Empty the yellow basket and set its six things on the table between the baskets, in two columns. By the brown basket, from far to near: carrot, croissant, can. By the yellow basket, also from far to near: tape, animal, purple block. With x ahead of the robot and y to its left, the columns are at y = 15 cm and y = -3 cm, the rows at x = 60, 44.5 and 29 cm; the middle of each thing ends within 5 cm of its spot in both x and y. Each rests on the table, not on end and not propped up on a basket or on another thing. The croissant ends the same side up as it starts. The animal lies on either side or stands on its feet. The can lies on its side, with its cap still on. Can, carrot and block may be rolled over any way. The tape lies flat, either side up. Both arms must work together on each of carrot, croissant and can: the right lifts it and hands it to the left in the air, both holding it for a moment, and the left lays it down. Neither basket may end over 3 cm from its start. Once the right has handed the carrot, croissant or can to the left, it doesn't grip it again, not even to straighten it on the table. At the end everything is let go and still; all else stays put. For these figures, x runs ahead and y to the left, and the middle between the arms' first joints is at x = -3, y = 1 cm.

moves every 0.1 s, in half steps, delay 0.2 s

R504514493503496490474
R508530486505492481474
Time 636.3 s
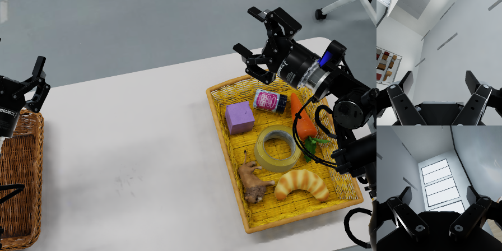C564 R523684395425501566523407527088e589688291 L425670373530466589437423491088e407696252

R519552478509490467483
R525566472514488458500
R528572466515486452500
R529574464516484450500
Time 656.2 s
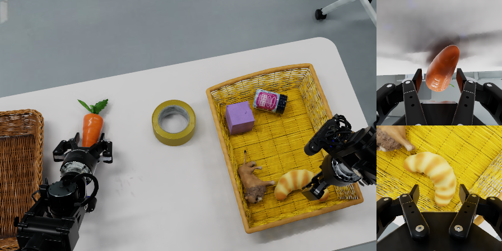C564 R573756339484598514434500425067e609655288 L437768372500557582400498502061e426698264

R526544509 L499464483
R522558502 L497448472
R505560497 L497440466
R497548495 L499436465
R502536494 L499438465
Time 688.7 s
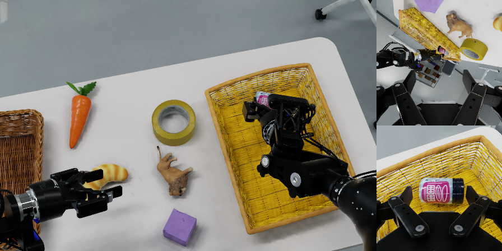C564 R552757392505560580401491512086e579682299 L463725327580542543440551561080e392682243

R500512506
R501512504
R498514506
R499512504
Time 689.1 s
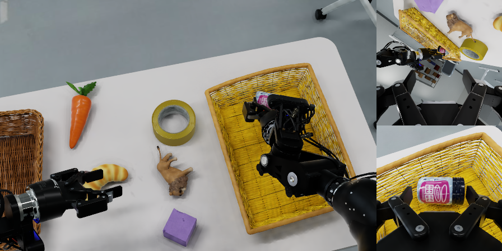C564 R552760393505560580401491512086e577684299 L463725327580542543440551561080e392682243

R495508503
R493506504
R490508506500502500500
R492506506499506498500
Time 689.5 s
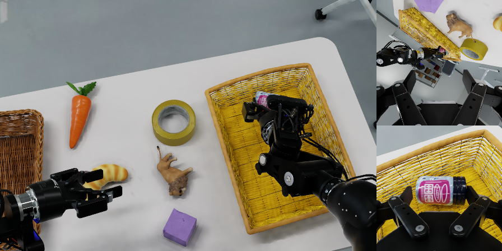C564 R552762394505560580401492512086e574685299 L463725327580542543440551561080e392682243

R495506505499508496500
R496504507499508496500
R496506505499506496500
R496504505499506496500
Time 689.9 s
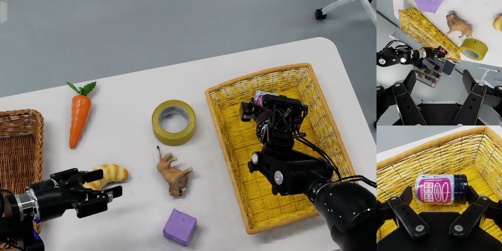C564 R551764395510561579402494516086e568687299 L463725327580542543440551561080e392682243

R499504504499506498500
hold
R499498504500502500460
R497498503500500500460
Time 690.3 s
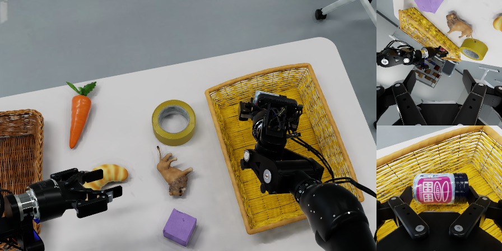C564 R552765395515561578402497520086e562688298 L463725327580542543440551561080e392682243

R498500501500500500460
R498498501502500501460
R498498501502500501460
hold
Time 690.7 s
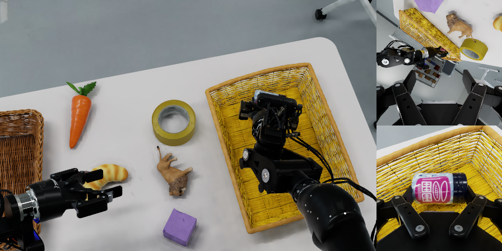C564 R552765396515561578402498521081e561689298 L463725327580542543440551561080e392682243

hold
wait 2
R499474496
R498450491500498500490
R476422481506480500490
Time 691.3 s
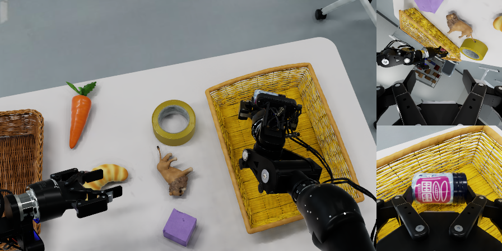C564 R551764395515561578402498521081e565687299 L463725327580542543440551561080e392682243

R458410465511464499490
R433418444513454497490 Le494480507
R423424435514452496490 Le494478507
R406440426512450495490e538448504
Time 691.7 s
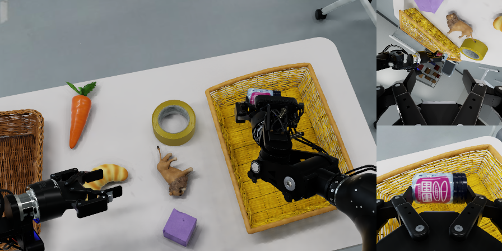C564 R544750389502557582400498504081e579679301 L463725327580542543440552561080e391682243

R406446428514452496490e521454506
R398458426514450494490
R396466425514450494490
R394476425514452494490
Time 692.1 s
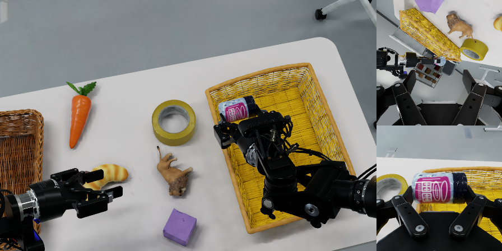C564 R523738373471548583406504465081e587670301 L463725327580542543440551562080e391679244

R394480425514452494490 Le496486505
R389488423515450492490 L510504515e505490520
R389492423515452490490 L519506530498498501500
R395494429513456491490 L534504543494498498500
